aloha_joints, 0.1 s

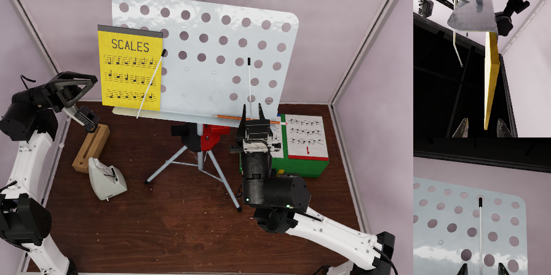R joints 66 89 94 42 53 -49, 277 -109 585, 90 5 44, -1 -99 13, 28. L joints 3 105 105 75 72 78, 377 260 552, 13 -95 30, 90 -2 -44, 27. Camera -123 -12 1113, 53 0 -85, 1 -100 1
[0.050, 1.830, 1.840, 1.315, 1.252, 1.366, 0.29, 1.155, 1.561, 1.648, 0.738, 0.927, -0.851, 0.29]

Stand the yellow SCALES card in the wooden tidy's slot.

[0.048, 1.827, 1.837, 1.286, 1.225, 1.378, 0.30, 1.155, 1.561, 1.648, 0.738, 0.927, -0.851, 0.30]
